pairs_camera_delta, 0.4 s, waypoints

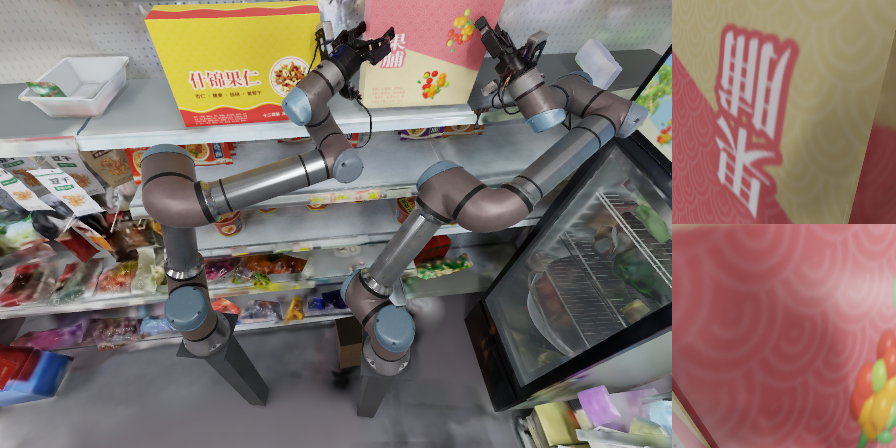R 378 -521 816, -52 -85 0, -62 38 -68, 88. L 107 -491 800, 66 -74 16, -69 -50 52, 88. Camera 851, 0 -64 -77

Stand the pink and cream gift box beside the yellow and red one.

R: position x=-7 y=+0 z=+11 rotation rx=+0.4 ry=+0.1 rz=-0.5 grip=-1 | L: position x=+4 y=+4 z=+14 rotation rx=+0.0 ry=+0.3 rz=+0.7 grip=-1
